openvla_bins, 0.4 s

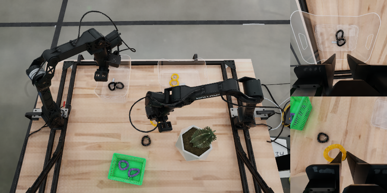R 48 99 971, -34 43 83, -21 -90 38, 12. L -197 -125 1016, 0 43 90, -4 90 -43, 29. Camera 1024, -2 -41 -91

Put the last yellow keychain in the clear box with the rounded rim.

163 65 109 121 118 163 0 128 128 128 128 128 128 95
